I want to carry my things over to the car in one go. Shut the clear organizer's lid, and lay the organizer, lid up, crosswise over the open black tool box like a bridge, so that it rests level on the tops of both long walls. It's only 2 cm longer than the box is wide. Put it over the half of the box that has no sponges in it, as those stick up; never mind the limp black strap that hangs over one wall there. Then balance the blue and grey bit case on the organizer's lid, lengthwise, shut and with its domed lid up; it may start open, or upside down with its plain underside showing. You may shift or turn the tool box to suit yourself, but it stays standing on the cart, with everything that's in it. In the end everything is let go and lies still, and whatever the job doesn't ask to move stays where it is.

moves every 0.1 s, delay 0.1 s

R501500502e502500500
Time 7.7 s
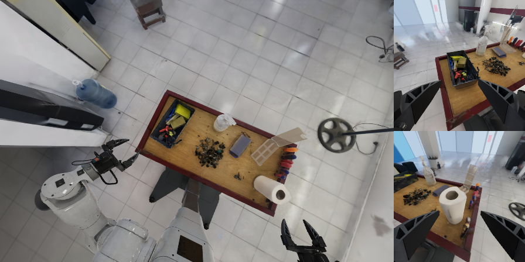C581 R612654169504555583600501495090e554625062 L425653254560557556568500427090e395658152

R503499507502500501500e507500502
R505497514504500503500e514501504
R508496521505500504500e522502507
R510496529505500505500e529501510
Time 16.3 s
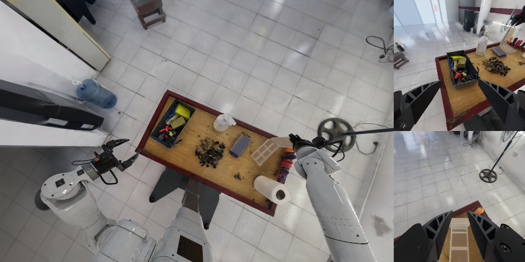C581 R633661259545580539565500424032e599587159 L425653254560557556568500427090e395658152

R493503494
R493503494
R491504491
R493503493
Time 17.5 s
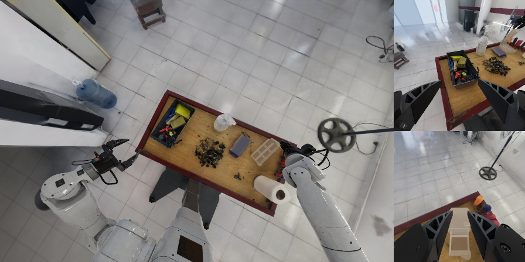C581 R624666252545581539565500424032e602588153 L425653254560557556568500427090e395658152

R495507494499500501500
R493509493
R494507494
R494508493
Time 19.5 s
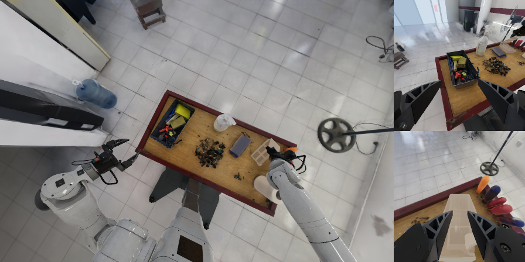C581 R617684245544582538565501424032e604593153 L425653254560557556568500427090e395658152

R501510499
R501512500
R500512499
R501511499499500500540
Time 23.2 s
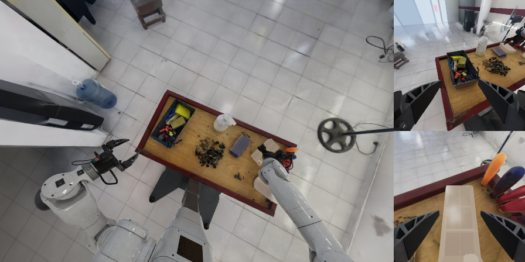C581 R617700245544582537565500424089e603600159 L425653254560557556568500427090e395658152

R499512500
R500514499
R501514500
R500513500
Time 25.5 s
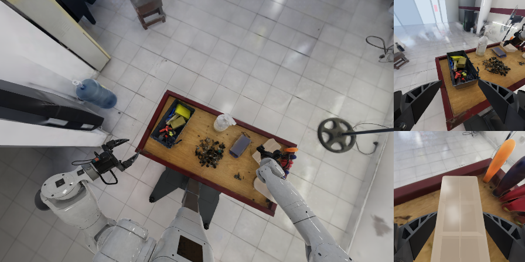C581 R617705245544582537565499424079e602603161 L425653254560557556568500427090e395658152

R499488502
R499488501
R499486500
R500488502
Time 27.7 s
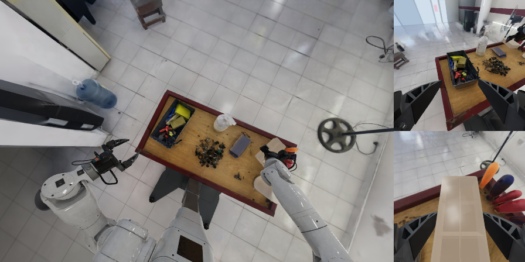C581 R616694246543582538566500425079e602597158 L425653254560557556568500427090e395658152

R332484538498444503490e481493535
R377490520498461503490e485495525
R372489497498459501490e483496526
R355487479498450499490e479496529
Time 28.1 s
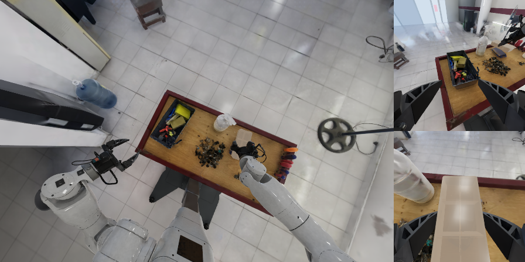C581 R567689256515584553596500473079e597595167 L425653254560557556568500427090e395658152

R390490481499464501490e483497522
R447496484499482500490e491499511
R478499492499492499490e496500505
R486500495500496500490
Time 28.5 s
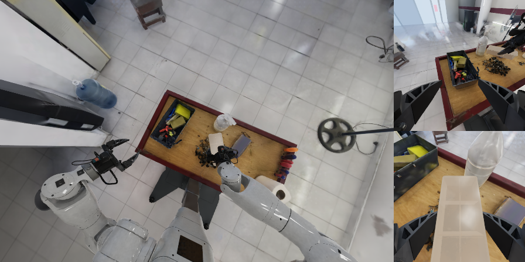C581 R531685250492585553599500515079e592594174 L425653254560557556568500427090e395658152

R499502498
R499502498
R500502499
R500502499
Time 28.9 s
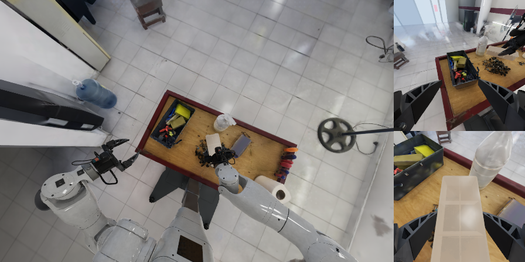C581 R530685249491584553599500517079e592594174 L425653254560557556568500427090e395658152

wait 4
R496500504500498501490e499501502
R485497515502493501490e493503509
R470494530505487500490e485505519
R453491539507482500490e476508527
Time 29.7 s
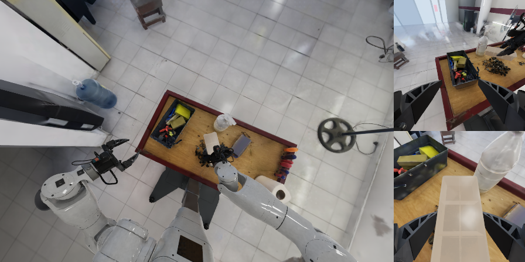C581 R525685253487583553597500524079e590595177 L425653254560557556568500427090e395658152

R439490542507478500490e468512532
R429490541506476500490e461515534
R422490536505475500490e455518534
R419492528503476500490e451521531
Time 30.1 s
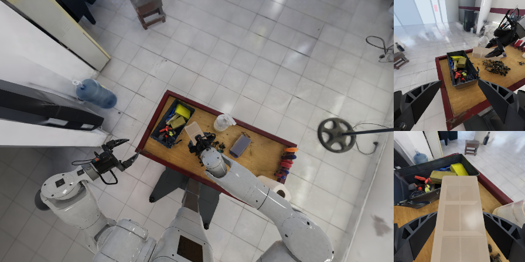C581 R500682269469579553584496554079e577600189 L425653254560557556568500427090e395658152

R420494519501478500490e448522527
R426496510499481500490e447521521
R434498503497485500490e449520516
R443499498496488500490e453518511
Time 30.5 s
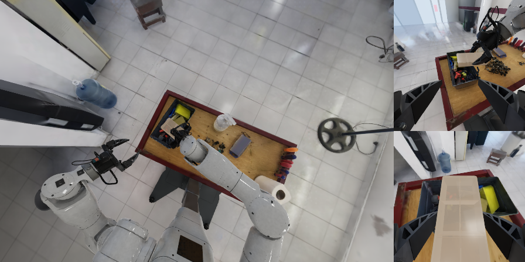C581 R470680275455579541563495578079e557609199 L425653254560557556568500427090e395658152

R454500495495491500490e460515506
R467500494496495500490e469511503
R480500496497498500490e481506501
R491499498e491502500
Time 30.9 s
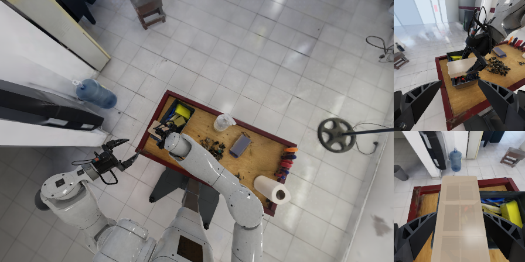C581 R454681273452582531553499585079e543614202 L425653254560557556568500427090e395658152

R498498501
hold
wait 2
R499501501
R499503500
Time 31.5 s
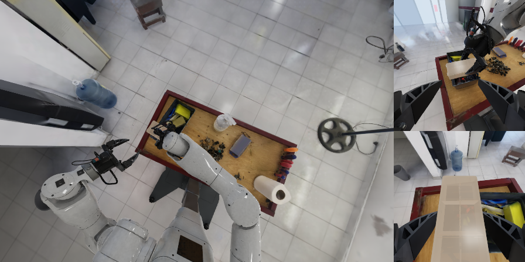C581 R453681273452582530553500585079e542615202 L425653254560557556568500427090e395658152

R499508500
R500511500
R500511500
R500509500e498497500
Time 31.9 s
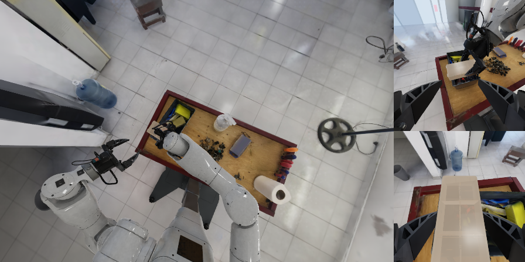C581 R453684273451582530553500585079e541616202 L425653254560557556568500427090e395658152

R500508499e498496500
R502506501
R501504501
R500503500
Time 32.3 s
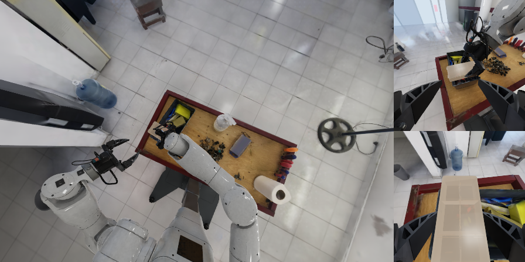C581 R453686273451582530553500585079e540615202 L425653254560557556568500427090e395658152

R500503500
R500502500
R500501500500500500514
R500500500500500500512
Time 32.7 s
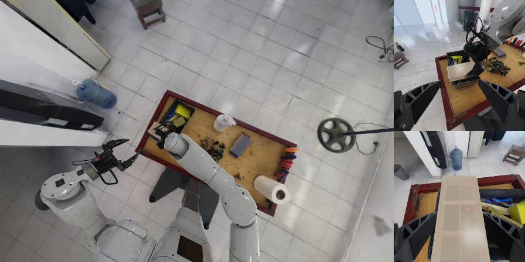C581 R453687273451582530553500585080e540616202 L425653254560557556568500427090e395658152

R500500500500500500509
R500501499
R500501499
R499500499
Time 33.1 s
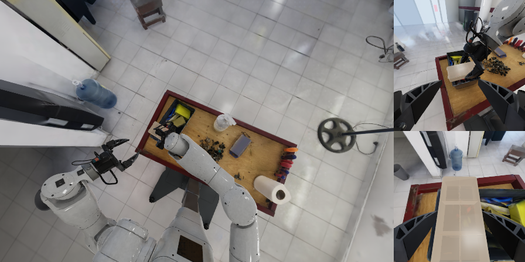C581 R453687273451582530553500585089e540616202 L425653254560557556568500427090e395658152

R500498500
R500496500
R500491500
R500487500
R500485501
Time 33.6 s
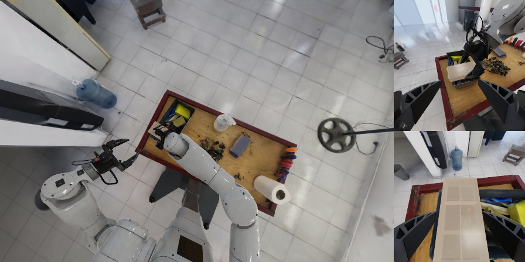C581 R453685273451582530553501585089e540615202 L425653254560557556568500427090e395658152

R500485501
R500485500
R500485500
R500485501e500485500
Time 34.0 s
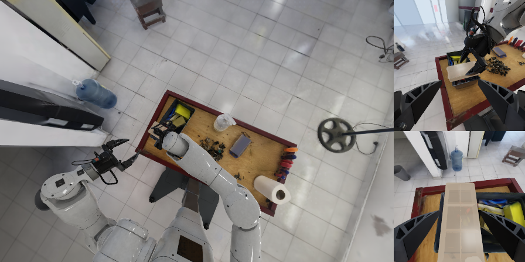C581 R453680273451582530553501585089e541612202 L425653254560557556568500427090e395658152

R500485501e499483500
R501490501
R499493499
R499497498
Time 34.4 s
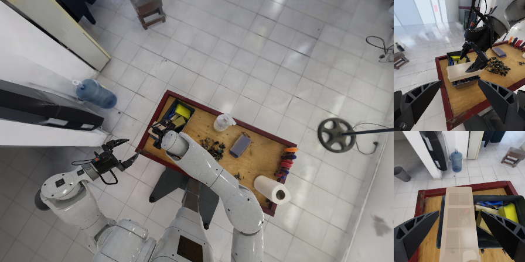C581 R453675273451582530554500584089e541608202 L425653254560557556568500427090e395658152

R499498499
hold
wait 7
R503498502504497498500e503495500
R513493505512490493500e509482498
